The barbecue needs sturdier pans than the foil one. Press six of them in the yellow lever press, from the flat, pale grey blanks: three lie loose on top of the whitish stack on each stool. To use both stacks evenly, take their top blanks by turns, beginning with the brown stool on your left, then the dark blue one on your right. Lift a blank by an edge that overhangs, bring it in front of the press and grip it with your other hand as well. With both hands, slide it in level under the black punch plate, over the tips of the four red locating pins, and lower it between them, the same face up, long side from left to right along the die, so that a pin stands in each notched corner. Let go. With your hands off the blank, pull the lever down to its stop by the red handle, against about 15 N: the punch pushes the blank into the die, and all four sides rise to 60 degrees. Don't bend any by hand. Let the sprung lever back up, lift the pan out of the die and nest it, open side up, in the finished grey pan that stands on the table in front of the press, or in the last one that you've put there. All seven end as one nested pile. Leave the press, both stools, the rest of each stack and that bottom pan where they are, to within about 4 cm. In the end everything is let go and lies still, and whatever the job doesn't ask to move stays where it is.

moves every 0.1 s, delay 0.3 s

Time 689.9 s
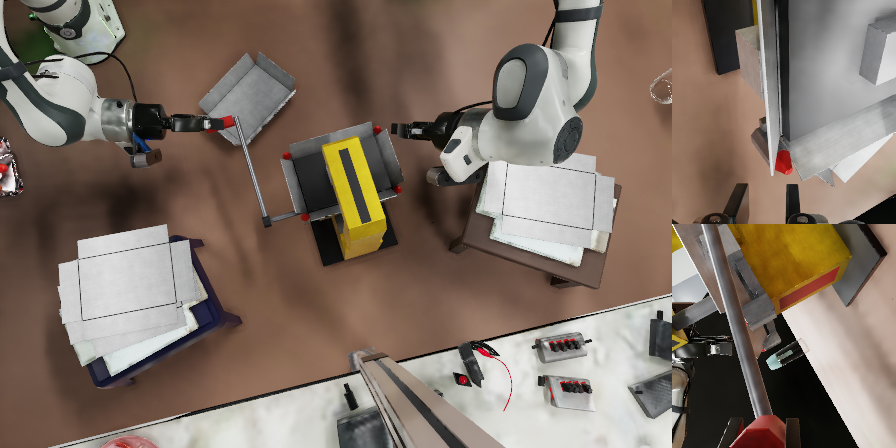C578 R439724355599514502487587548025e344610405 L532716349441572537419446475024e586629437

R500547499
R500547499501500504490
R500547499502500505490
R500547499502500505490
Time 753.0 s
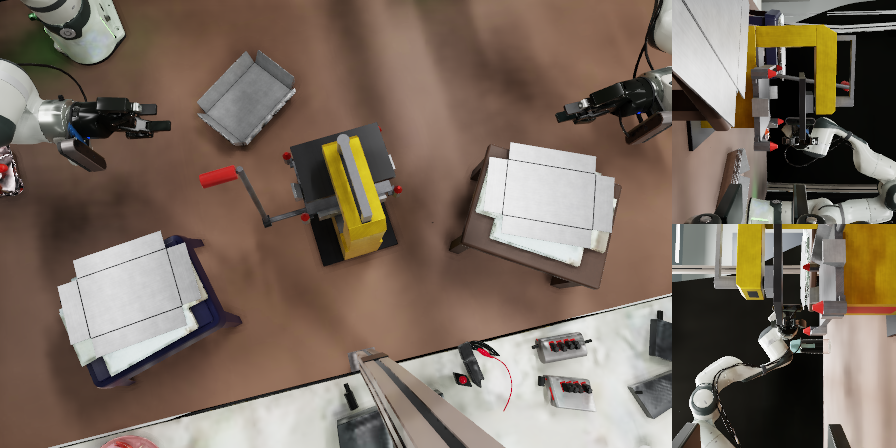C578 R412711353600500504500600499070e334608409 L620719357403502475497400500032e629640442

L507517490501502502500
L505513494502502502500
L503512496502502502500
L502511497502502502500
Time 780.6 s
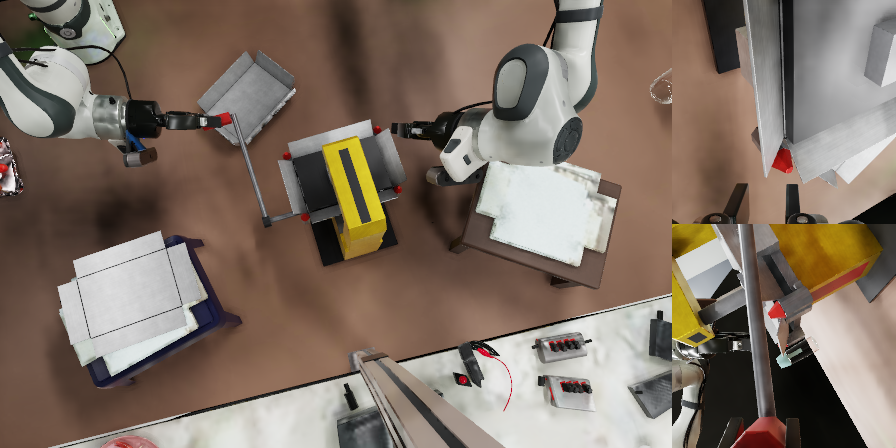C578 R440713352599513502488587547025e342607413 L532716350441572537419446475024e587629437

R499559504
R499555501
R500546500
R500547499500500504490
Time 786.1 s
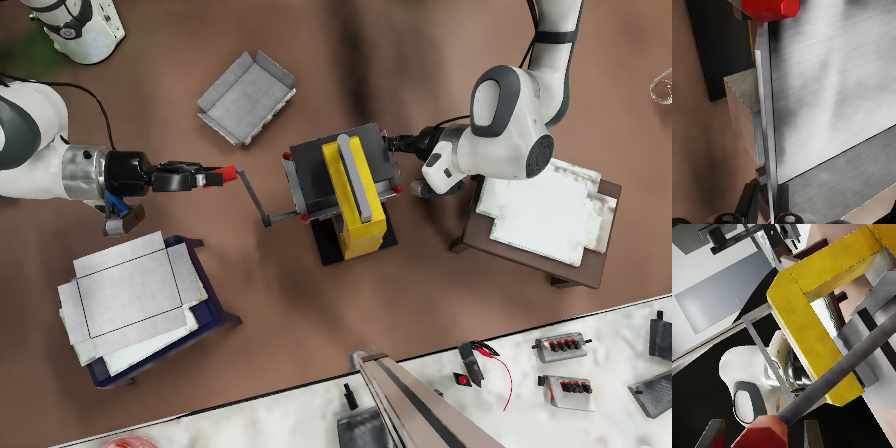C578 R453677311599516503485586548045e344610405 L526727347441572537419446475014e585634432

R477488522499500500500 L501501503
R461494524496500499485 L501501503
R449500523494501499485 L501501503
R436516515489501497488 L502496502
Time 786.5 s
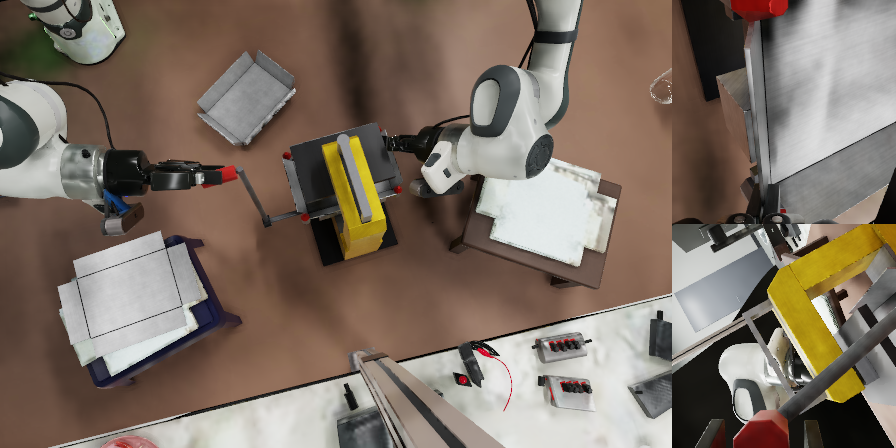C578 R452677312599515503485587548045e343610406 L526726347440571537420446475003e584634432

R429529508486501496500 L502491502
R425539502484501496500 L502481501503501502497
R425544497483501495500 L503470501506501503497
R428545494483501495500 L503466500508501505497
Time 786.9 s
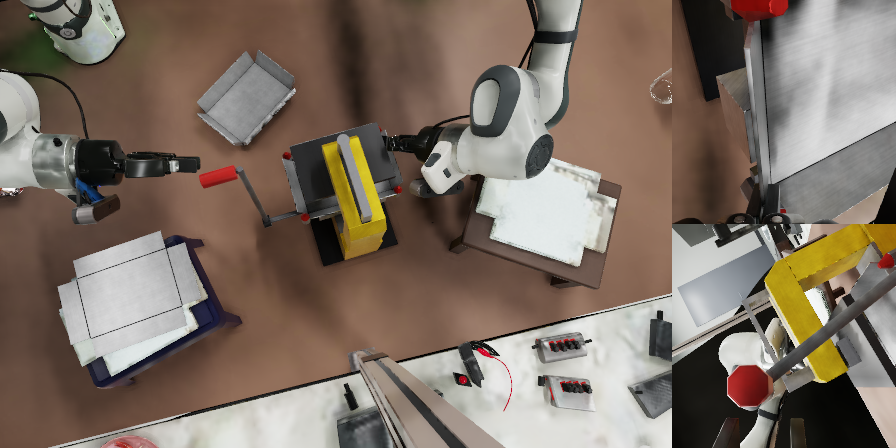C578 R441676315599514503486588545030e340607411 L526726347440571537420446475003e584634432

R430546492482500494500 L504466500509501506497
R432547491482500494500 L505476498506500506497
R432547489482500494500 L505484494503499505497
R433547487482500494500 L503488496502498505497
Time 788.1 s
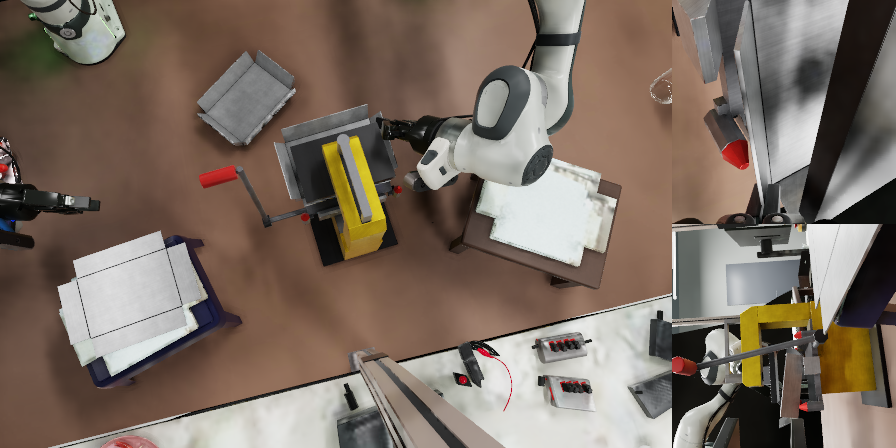C578 R377716306600502498498600506030e323623384 L522716354438561549422447467003e585635432

R492520471495498498500 L497477548504497504497
R494511481496499498500 L496480550503497503497
R496505488497499498500 L495482551501496503497
R497502492497500499500 L493486554499496502497
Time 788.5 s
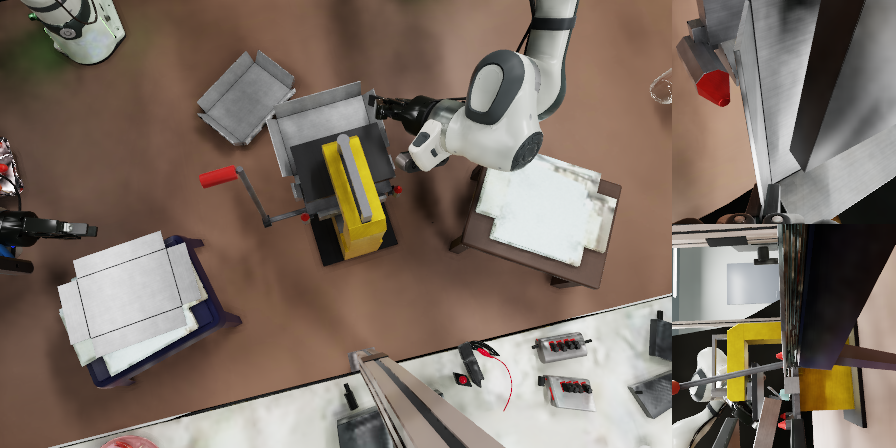C578 R373725296600501498499600503030e320634373 L518712366437556554423448464003e585630436

R498500494497500499500 L492490558497496502497
R498499495 L485497560495495501497
R499499495 L479502559493493500497
R499500496 L466513552490488499497
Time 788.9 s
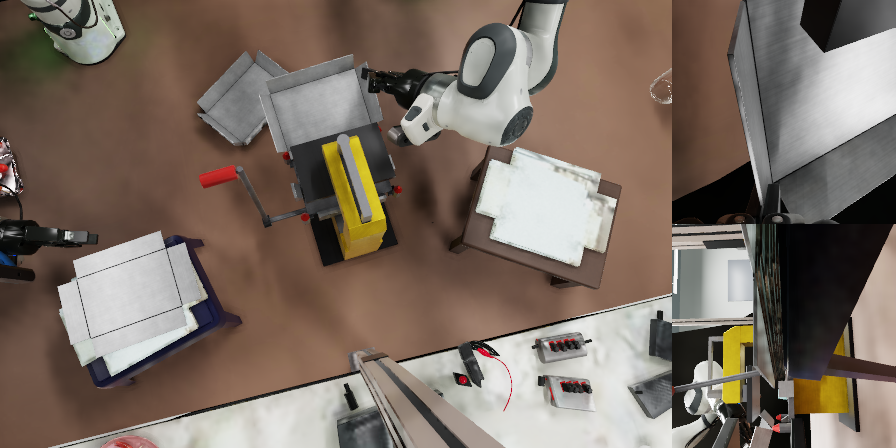C578 R372728293600501499499600502030e319638370 L514709379436552557423449461003e584622445

R500500498 L455522545489484497497
L447529539488481496497
L444533535488479495497
L444535532489478494497
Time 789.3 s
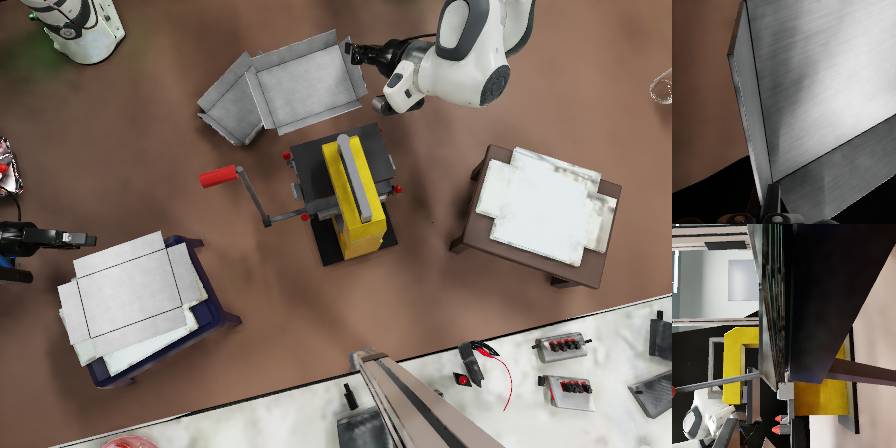C578 R371727292600501499499600501030e319638370 L503711394434553552425449458003e582614456

L446534528490477494497
L447534525490477493497
L447533522490477493497
L448532519490479493497
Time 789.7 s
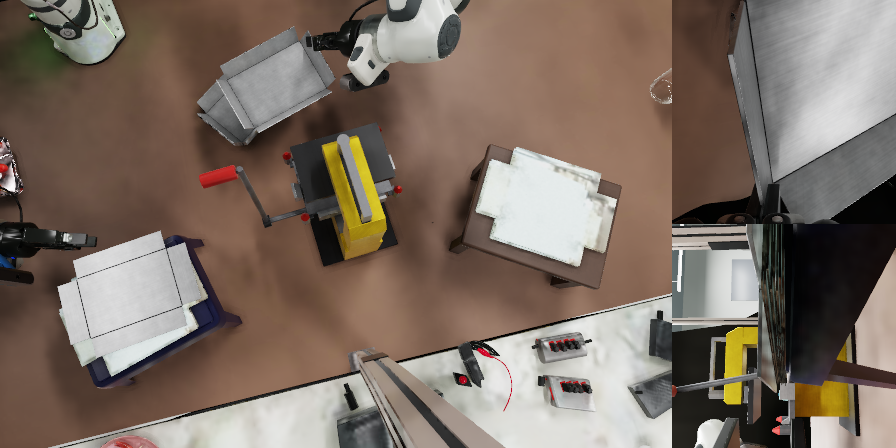C578 R371728292600500499500600500030e319639370 L482723405428560535432448448003e576610465

L447533517490480494497
L459529509491484495497
L469523501492488497497
L484513490494493498497
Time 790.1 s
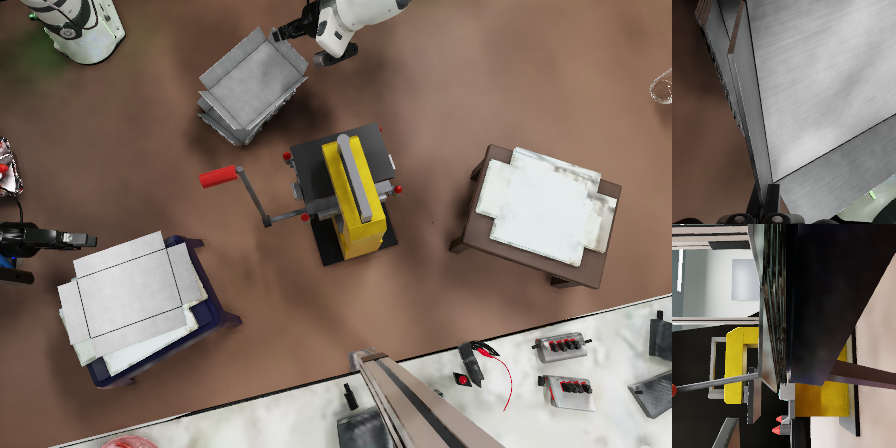C578 R372727292600500499500600500030e319639370 L462733415426566514442448438003e568611468

L494505482495495499497
L501500479495497499497
L504496480495498500497
L505495483495498500497
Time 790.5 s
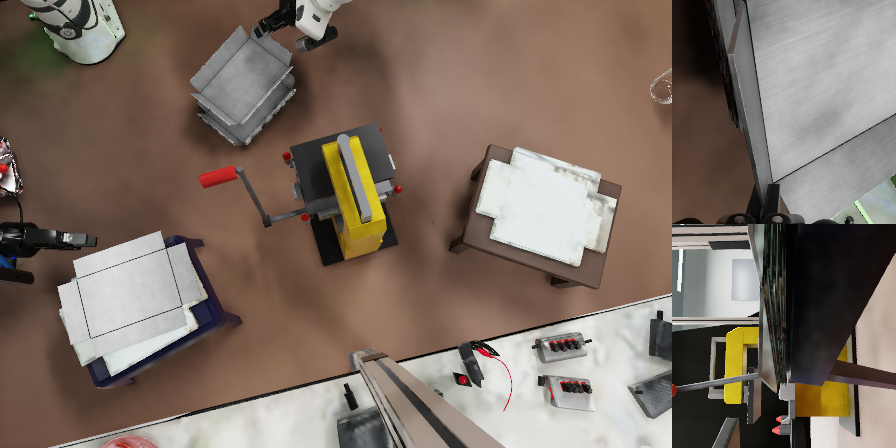C578 R372727292600500499500600500030e319639370 L451740422428569505446448433003e561614465

L506495484495499500497
L506495487496499500497
L504496492497499500497
L503497497
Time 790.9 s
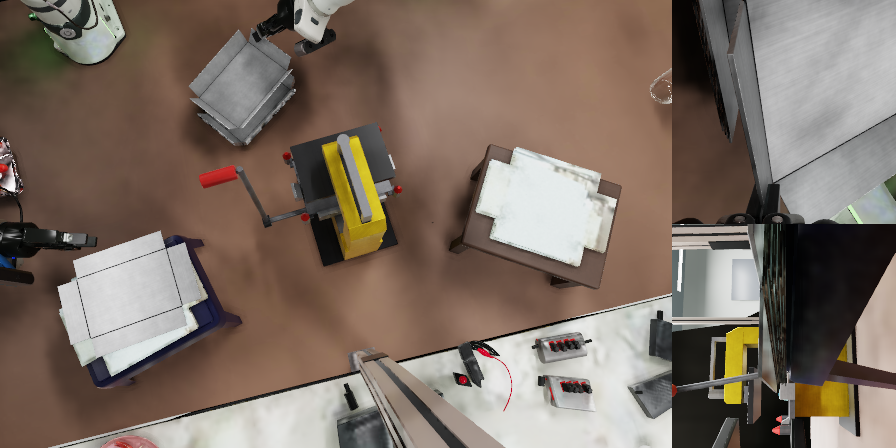C578 R372727292600500499500600500030e319639370 L451741420428569503448448433003e560615463

L501498501
L500498503
L500498503
L501498502
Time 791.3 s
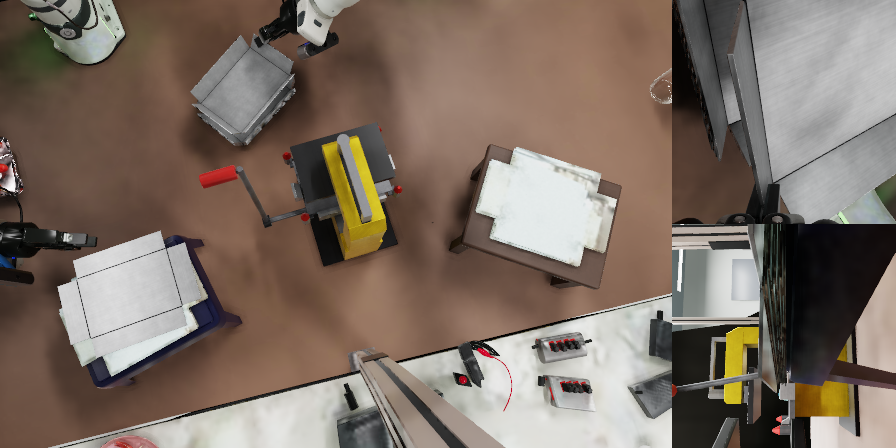C578 R372727292600500499500600500030e319639370 L452741416428569500448446434003e560615463

L502498501
L502498500
L502499500
L502499501
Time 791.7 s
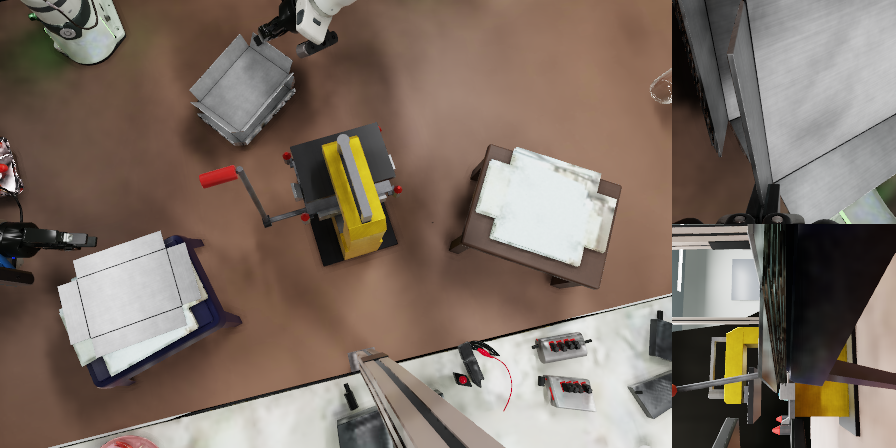C578 R372727292600500499500600500030e319639370 L451741417428569500448446434003e560615463

L502500502
L502500502
L501501502
hold
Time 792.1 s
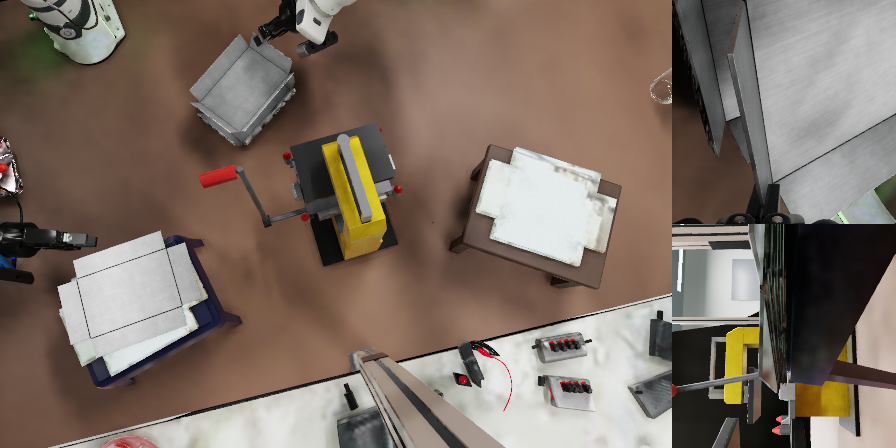C578 R372727292600500499500600500030e319639370 L451740416428569499448445434003e560615463

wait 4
L499503501
L499506501501501499497
L498515501502502498497
L497524501502503497497
L496532501503503495497
L495538500504503495497
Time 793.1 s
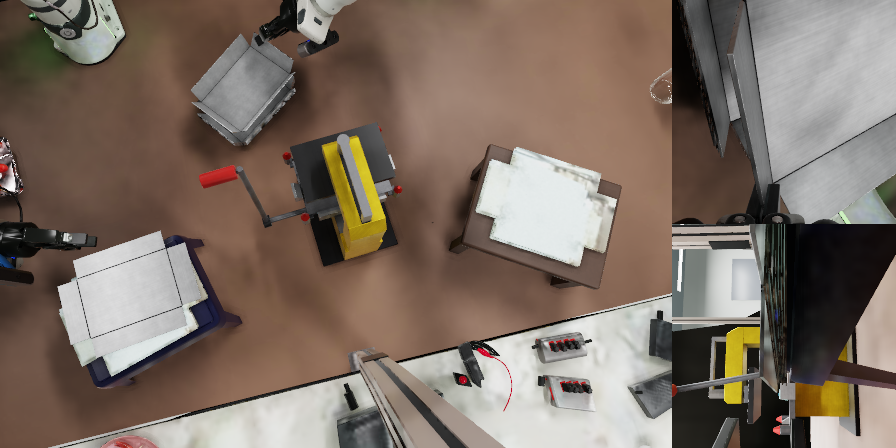C578 R372727292600500499500600500030e319639370 L452741417428569499448446434003e560615463

L493535497504502495497
L492530494503502496497
L491521493501501497497
L491515493
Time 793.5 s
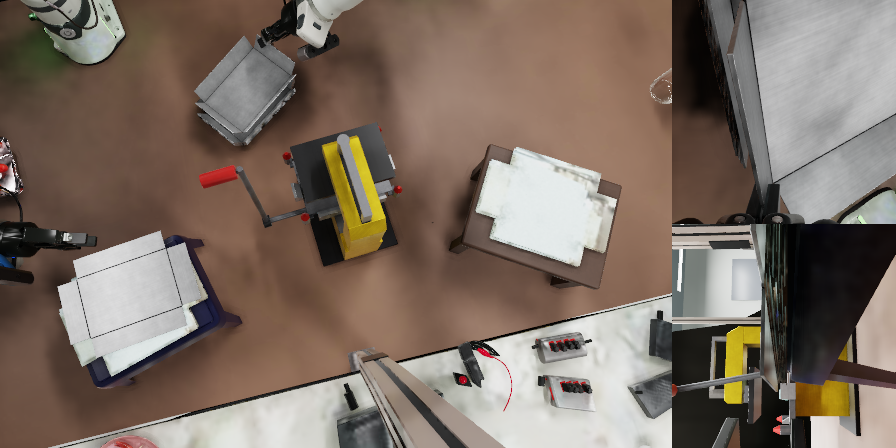C578 R372727292600500499500600500030e319639370 L453746419430571503444449434003e559617461

L492511494
L493510494
L493510494
L494510494
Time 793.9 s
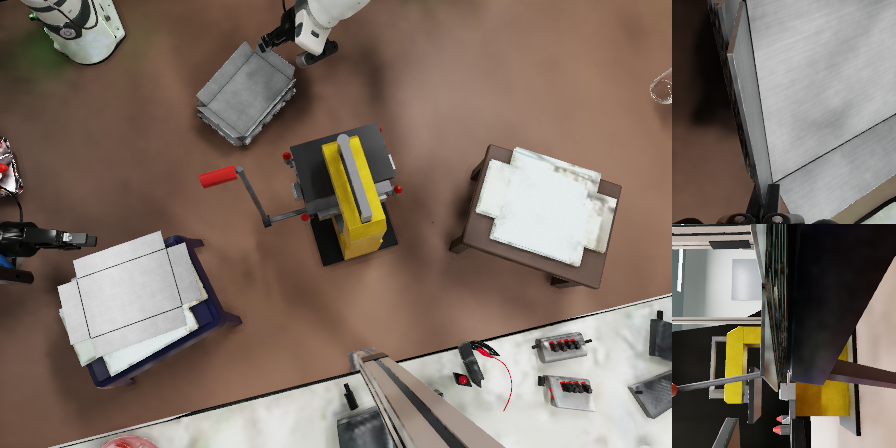C578 R372727292600500499500600500030e319639370 L453750419431572505443451434003e558619457

L494509495
L496507497
L498505498
hold
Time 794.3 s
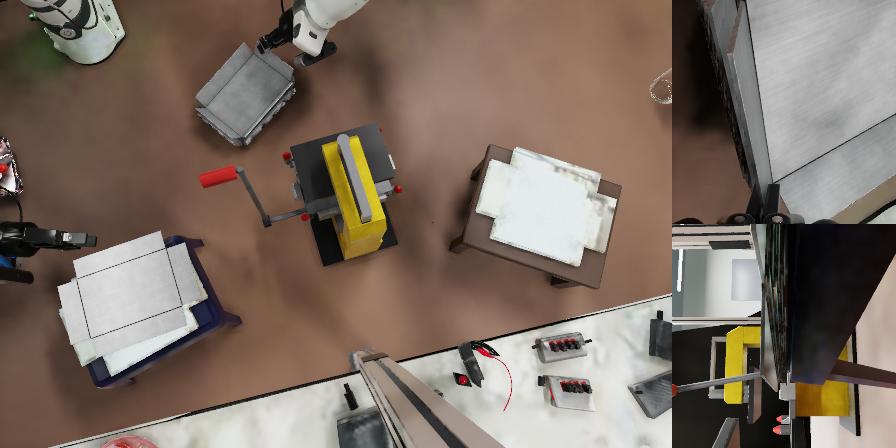C578 R371727292600500499500600500030e319639370 L452751418432573505442451435003e557620457

hold
L501498500
L501497501
L501497501
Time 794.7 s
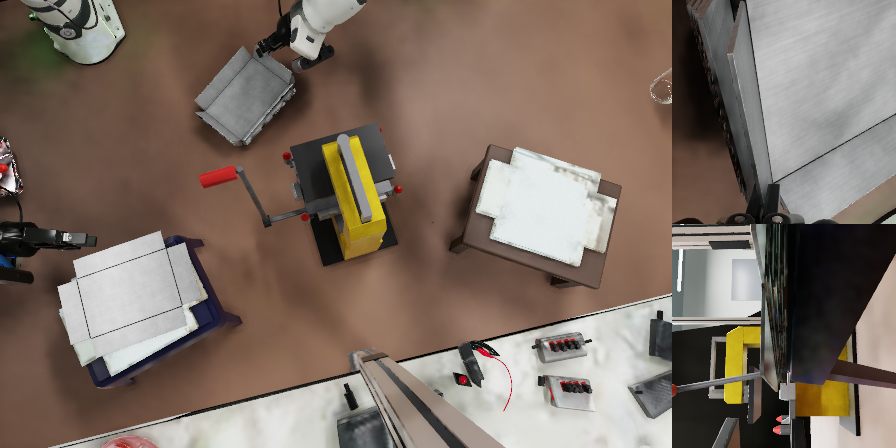C578 R371727292600500499500600500030e319639370 L451753417432574505442452434003e555622455

L501497501
L501497501
L501497501
L501498501
L501498501
L501498501
L501498501
L501499501
L501499502
L502500502
L502500502
L502501502
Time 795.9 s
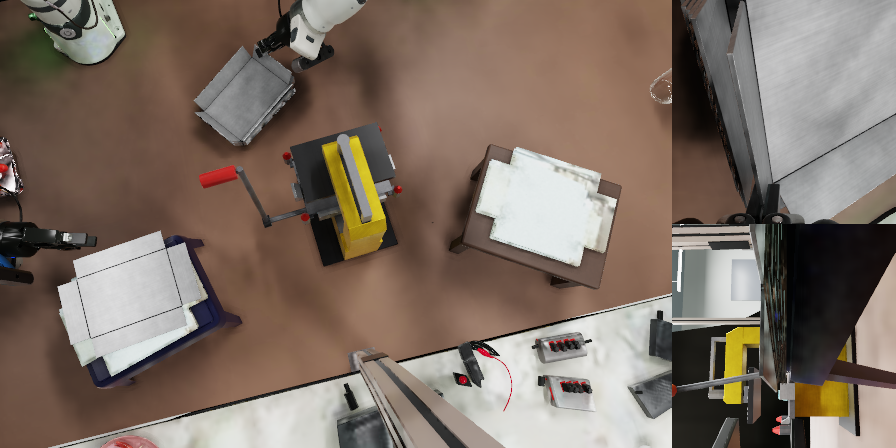C578 R371727292600500499500600500030e319639370 L450753417432573505442451434003e555622456

L501500502
hold
hold
hold
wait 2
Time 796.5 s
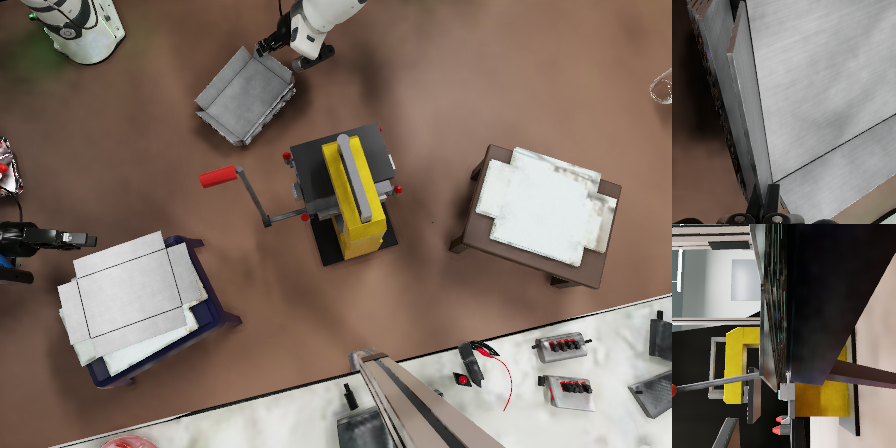C578 R371727292600500499500600500030e319639370 L451753417433574505442451434003e555622456

hold
R502500495 L500500500501500500514
R504500490 L501500500501500500513
R509500480 L501499500500500500513
R513500470 L502499500500500500509
R514500468 L504498500
R513502469 L507496500
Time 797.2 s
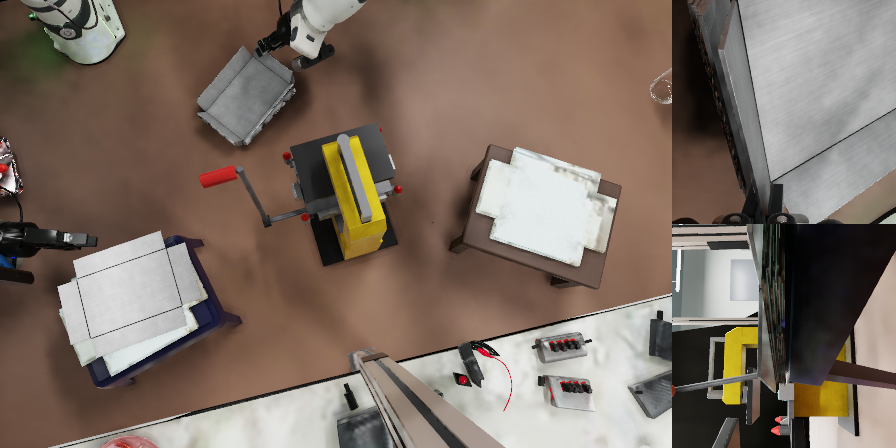C578 R372728292600501499499600500030e319639370 L451753417433574505442452434011e555621456

R508504477 L514489499
R504505482 L520481498
R501505486 L529470496
R500504488 L537461494500499502500
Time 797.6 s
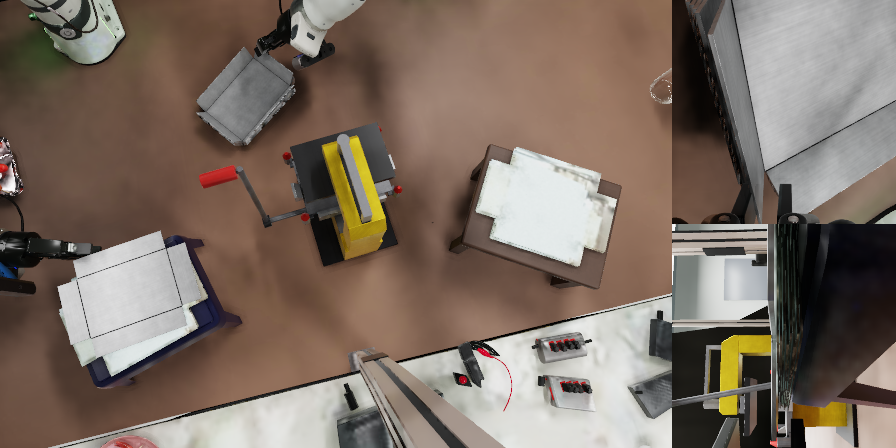C578 R376726286600503500497600500030e320640369 L451751417433574505442451435016e556620458

R500503489 L548457490496498505540
R500502490 L557459490492497507540
R500502492 L566466489485496511540
R500501495 L552477494486497510540
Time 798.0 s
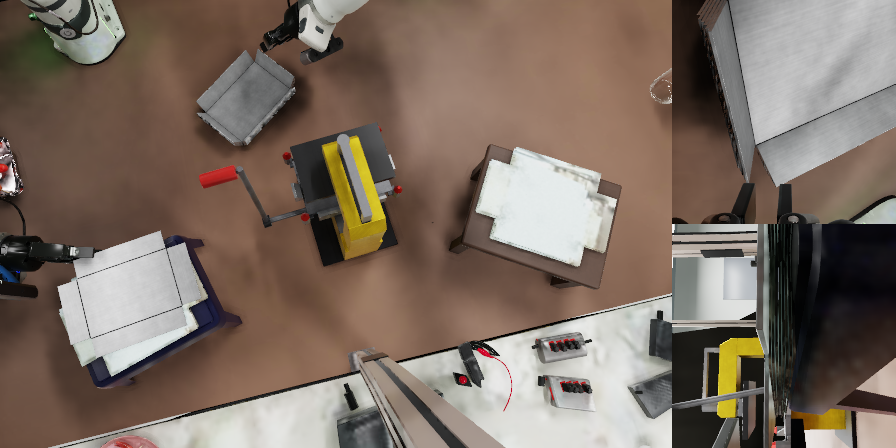C578 R376727285600503500497600500030e321641368 L456744416432574504442451435016e560616462

R499500497 L557480492482496512533
R498498499 L562480487477495515525
R498497501 L572478481472493519516
R499496502 L580476478468492521507
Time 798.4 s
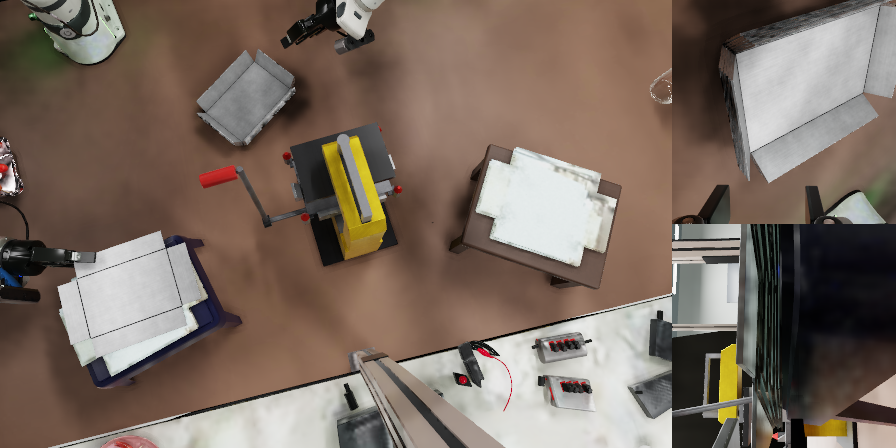C578 R377728282600501499499600500030e321643367 L472734411427568493450440438045e570607475

R500497503 L584474477466491521500
R501498503 L584472477465490521500
R501498503 L584472477465489521500
R500499502 L577474477467489519500
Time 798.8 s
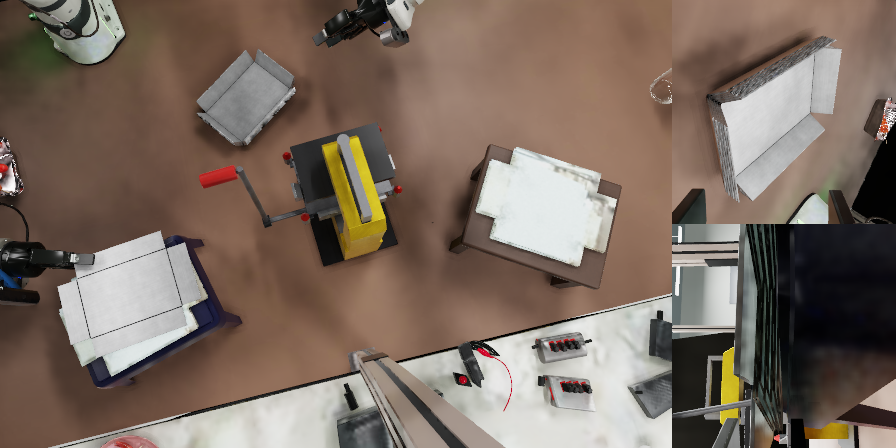C578 R376728281600500499500600500030e320644366 L490729407418552475464420452070e577604486

R500499502 L570479478470489517500
L553487482477492511500
L538495484484494508500
L522502487490496504500
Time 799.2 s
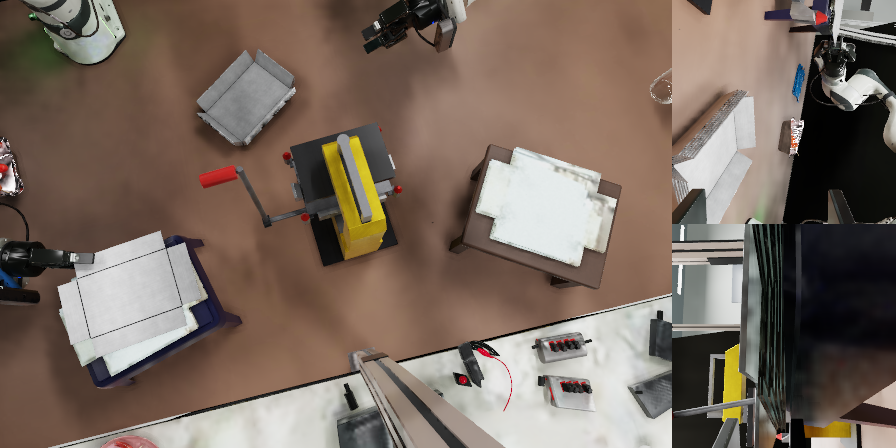C578 R376728282600500499500600500030e320644366 L517719401413517454490402482070e584603488

L511505490494498501500
L506506491496498500500
L504506491497499499500
L505505490497499499500
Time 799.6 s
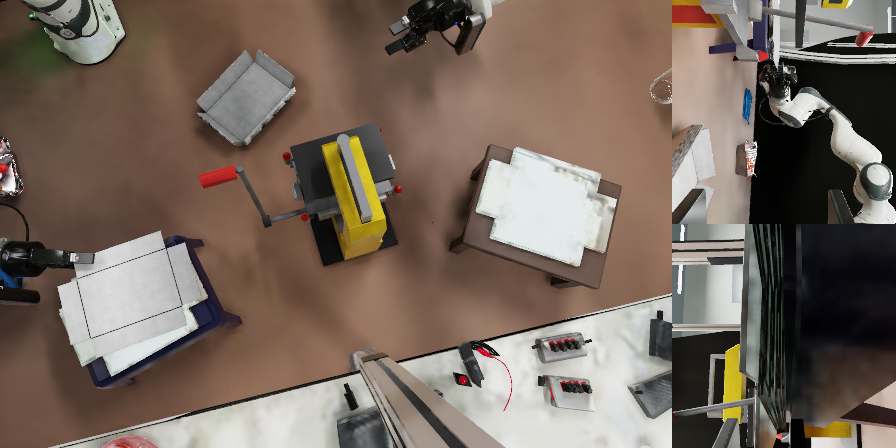C578 R376728282600500499500600500030e320644366 L528715399415501448500400497070e588604482

L505506490
L505506491
L503505493
L501504496
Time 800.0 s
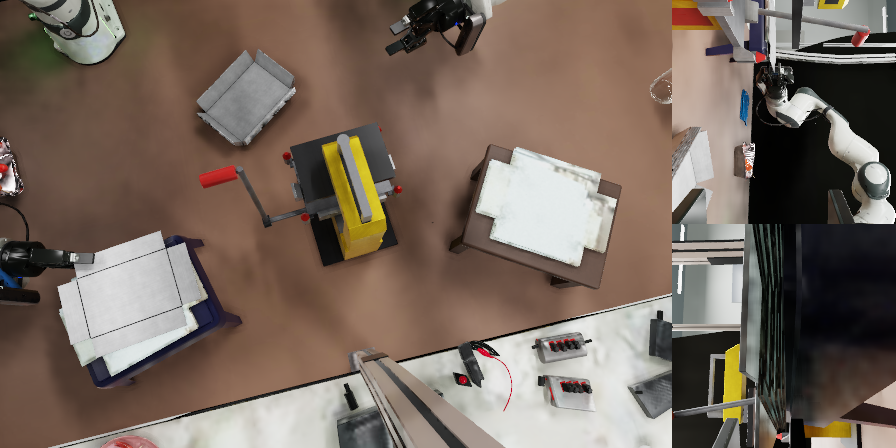C578 R376728282600500499500600500030e320644366 L528715399415500447500400499070e588604480

L500502498
hold
L500498501
L500498502
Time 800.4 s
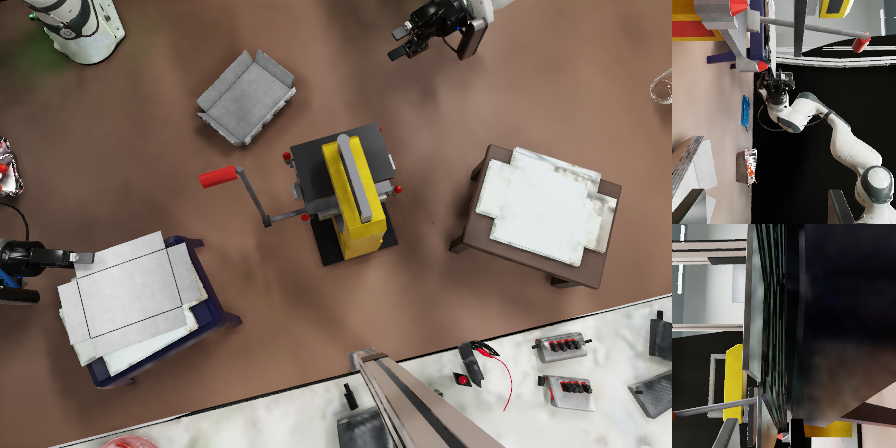C578 R376727282600500499500600500030e320644367 L529717396415500447500400500070e589605477

L500498502
L500498502
L500498502
L500498502
L500498502
L500498502
L500498502
L500498502
L500498502
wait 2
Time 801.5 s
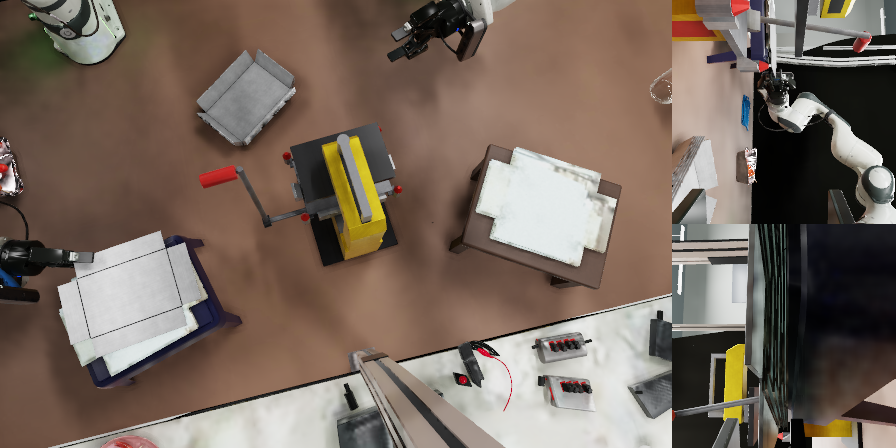C578 R376727282600500499500600500030e320644367 L529717396415500447500400500070e589605476

hold
hold
hold
hold
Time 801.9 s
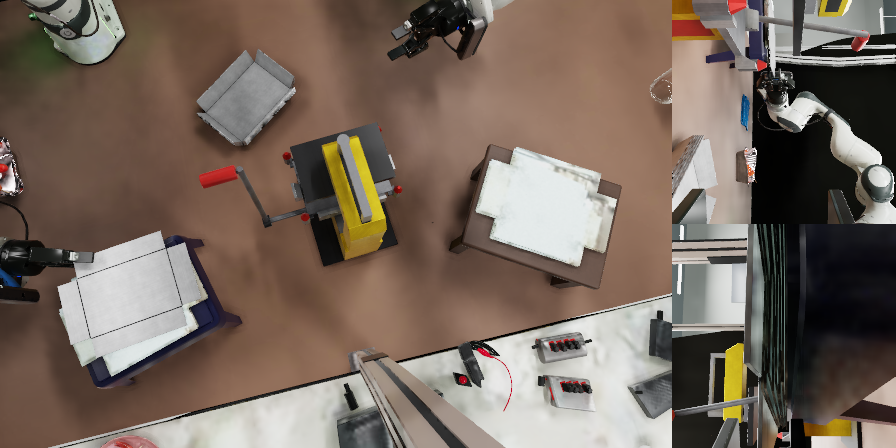C578 R376727282600500499500600500030e320644367 L529717397415500447500400501070e589605477

R500501499500499500469
R501501499500499500469
R500501499500499500472
R500500499500499500482
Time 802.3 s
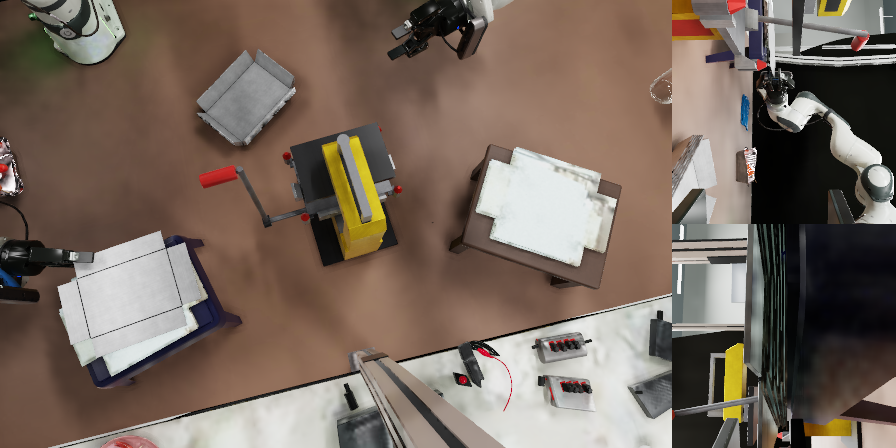C578 R376727282600500499500600500030e320644367 L529717397415500447500400501070e589605477

R500500499500499500491
hold
R500497498
R501495499499500499500
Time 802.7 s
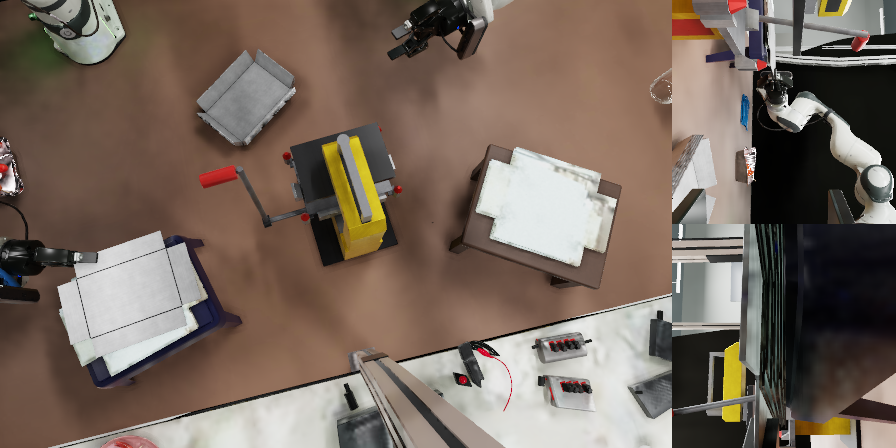C578 R376727283600500500500600500003e320644367 L529717397415500447500400501070e589605477

R502489502
R503483505498500497497
R508478519498499497497
R513473533497498496497
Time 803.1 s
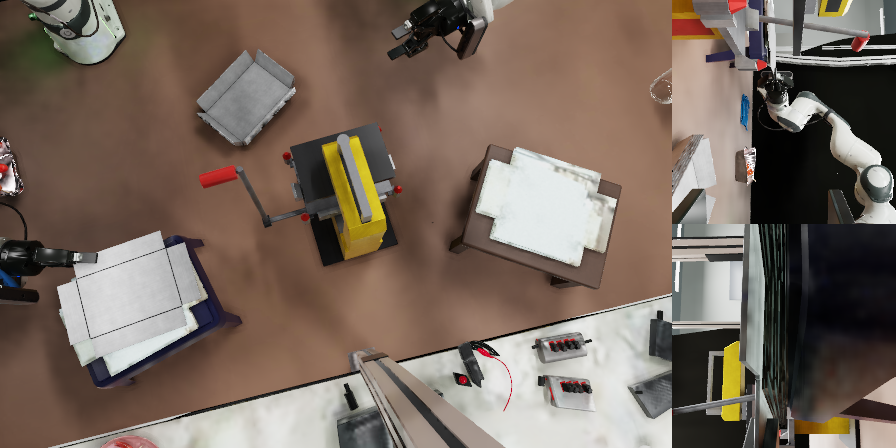C578 R376727282600500500500600500003e320643367 L529717397415500447500400500070e589605477

R520473556497497496497
R526475573497497497497
R531476585497497497497
R533477591498497497497
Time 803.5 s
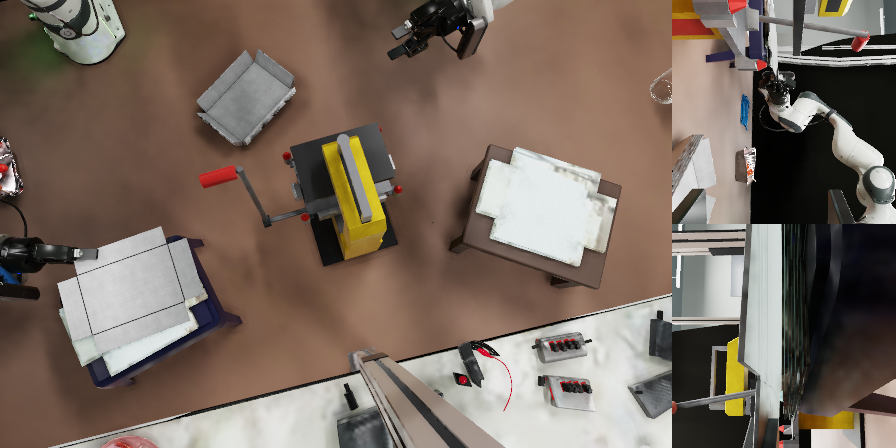C578 R377725284600500501500600500003e320642368 L529717397415500447500400500070e589605477

R534477593497497498497
R533478593497498498497
R533480592497498499497
R532481591497498500497
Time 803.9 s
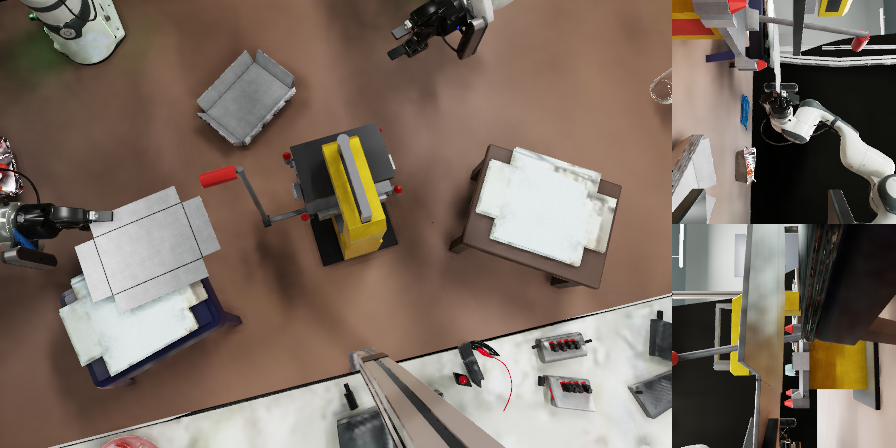C578 R385722307600498508502600500003e324630376 L529717397415500447500400500070e589605477

R532482590497498500497
R532482590496498500497
R537484585496499501497
R541485579496501501497
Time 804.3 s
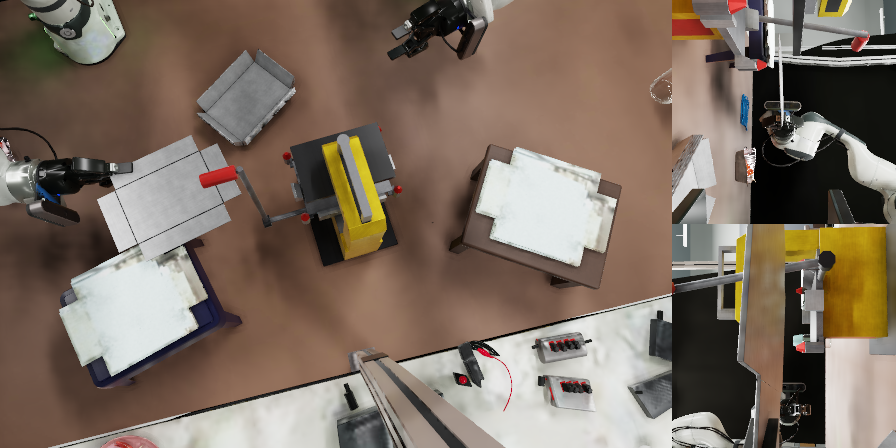C578 R393719329599496512503600501003e327621385 L529716397415500447500400501070e589605477

R552487567496504501497
R560488558496506500497
R568491550496507500497
R572493545496507500497
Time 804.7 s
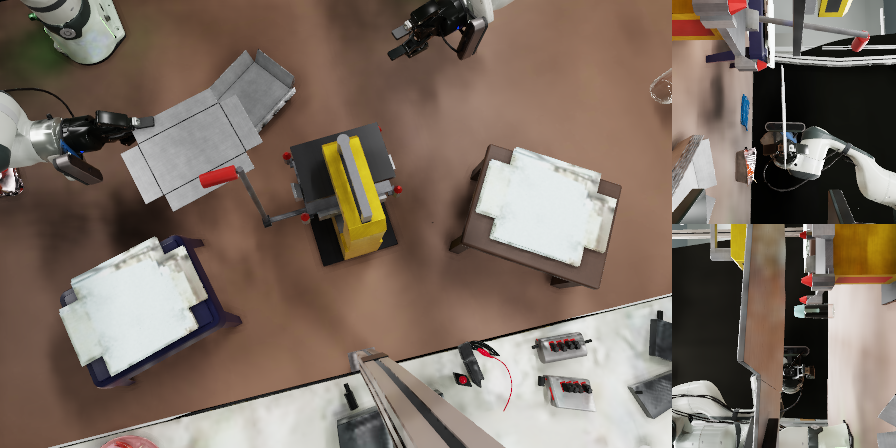C578 R403717353598497517503600501003e330613396 L529716397415500447500400501070e589605477

R574495541496508501497 L496501501
R574496538496508501497 L493501502
R573496536496508501497 L484501505500499500500
R571496534497508500497 L476501508500498500500
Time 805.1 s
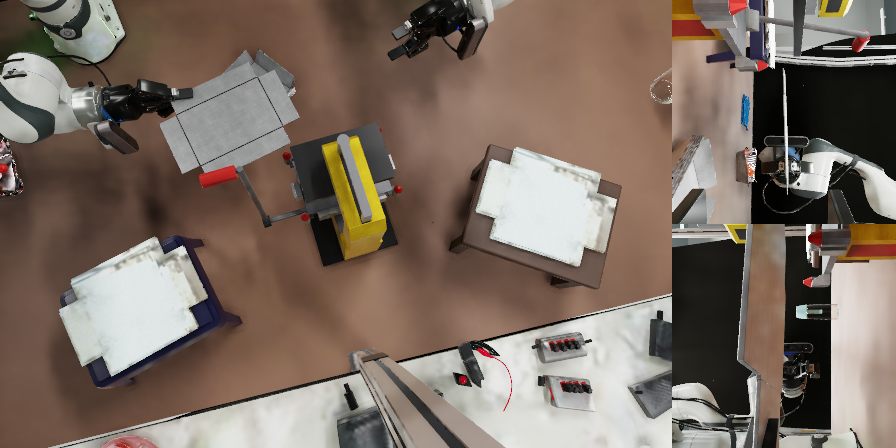C578 R423716369599496513504600501003e337609406 L529717397415500447500400501070e589605477

R568498528497508500497 L468501513
R567499523497509500497 L463502518499497499500
R561501513497508500497 L463501519498497498500
R557503507497508499497 L463501520497497498500
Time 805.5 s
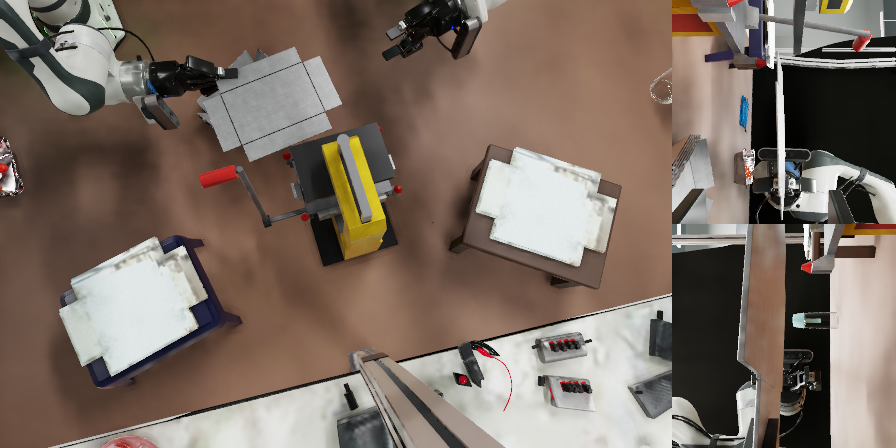C578 R449716382600498506502600500003e347608412 L525717397416500446501400500070e587605477

R545504501497507499497 L464499514497497498500
R534504497498506499497 L466499508496498498500
R522504495498505499497 L466499498497498498500
R514502494498504499497 L466500488497499498500
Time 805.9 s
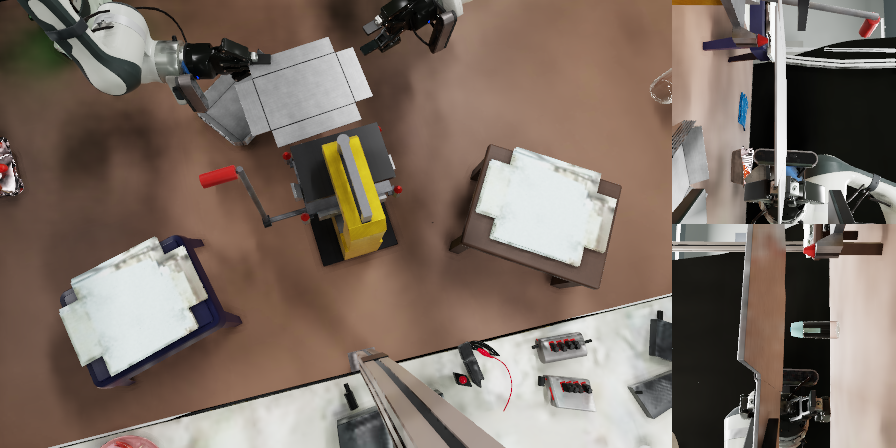C578 R464716389600498501502600499003e352609414 L514717400417500444501400499070e583605478

R509500495498503500497 L467501481497499498500
R507498496498503500497 L469504478498499498500
R506497497498503500497 L476507481498499498460
R506496497498502499497 L482508486498499498460
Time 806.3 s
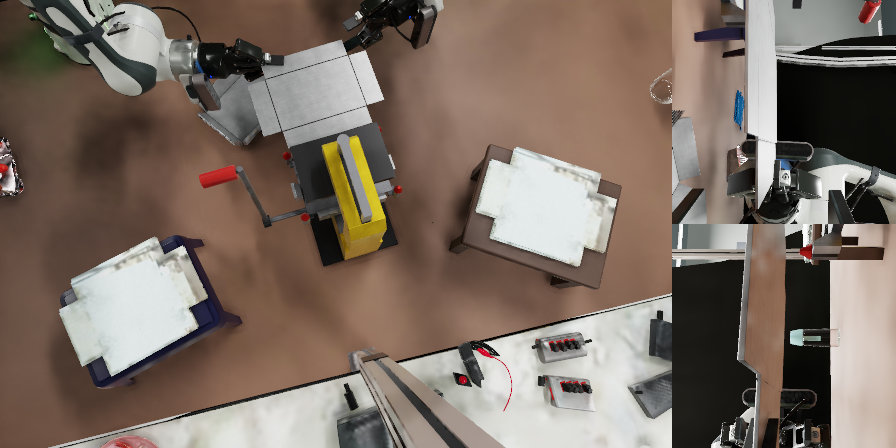C578 R471718389600498498502600499003e356611410 L502716401418499443501400500070e579605479

R505496499 L490509491498499497460
R503498499 L495508495498499497467
R501499498 L498507497498499498476
L499505498498499498485
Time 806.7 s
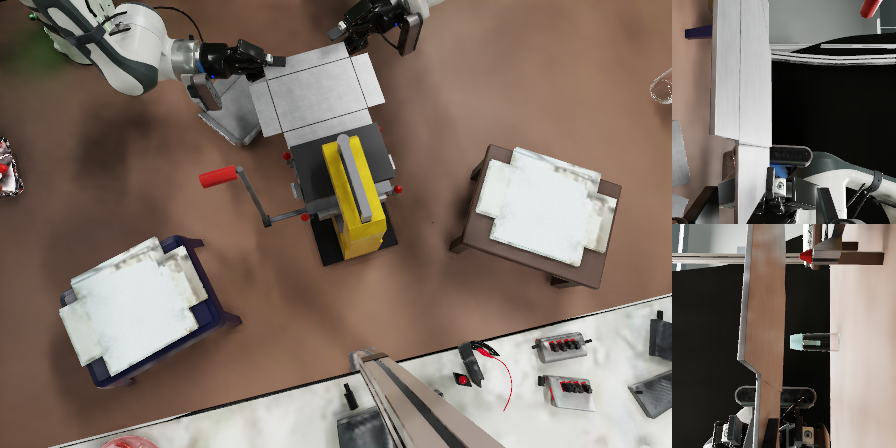C578 R472718389600498496502600498003e356611410 L495715396418499443501400500053e577606475

R499501498 L500505498498499498494
R499501498 L500505498498499498500
L500504499
L499503499
